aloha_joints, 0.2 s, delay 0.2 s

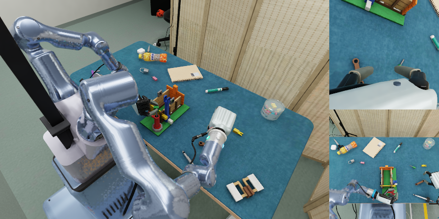R joints -14 -91 64 -83 -156 36 39, 376 -321 164, 29 49 -82, 89 19 42, 37, tips -6 67 134, -4 126 141, -12 86 85, -30 85 81, -49 91 78. L joints -80 -116 39 -41 98 101 76, 271 -97 163, 65 -74 -16, -74 -67 8, 23, tips -8 71 134, -6 119 141, 5 86 86, 23 87 81, 41 93 79. Camera -130 -521 780, 49 47 -73, 68 -73 0
[-1.400, -2.025, 0.686, -0.720, 1.712, 1.760, 1.318, 0.23, -0.008, 0.071, 0.134, -0.006, 0.119, 0.141, 0.005, 0.086, 0.086, 0.023, 0.087, 0.081, 0.041, 0.093, 0.079, -0.240, -1.584, 1.109, -1.443, -2.716, 0.626, 0.677, 0.37, -0.006, 0.067, 0.134, -0.004, 0.126, 0.141, -0.012, 0.086, 0.085, -0.030, 0.085, 0.081, -0.049, 0.091, 0.078]

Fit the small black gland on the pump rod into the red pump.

[-1.398, -2.015, 0.693, -0.753, 1.716, 1.768, 1.346, 0.28, -0.008, 0.072, 0.134, -0.006, 0.118, 0.141, 0.005, 0.086, 0.086, 0.023, 0.087, 0.081, 0.041, 0.093, 0.079, -0.240, -1.584, 1.109, -1.443, -2.716, 0.626, 0.677, 0.39, -0.006, 0.068, 0.134, -0.004, 0.126, 0.141, -0.012, 0.086, 0.085, -0.030, 0.085, 0.081, -0.049, 0.091, 0.078]
